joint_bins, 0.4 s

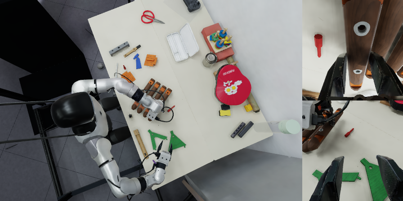R joints -53 -93 96 14 91 -37 50, 294 -249 121, 59 72 -38, 77 -63 0, 44. L joints -96 3 -95 49 5 4 -74, 350 -29 48, 21 16 -96, -57 82 1, 30. Camera 240 -160 1040, 7 17 -98, 93 -37 0

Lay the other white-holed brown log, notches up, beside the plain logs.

128 128 128 128 128 128 128 138 135 122 125 140 130 123 134 54
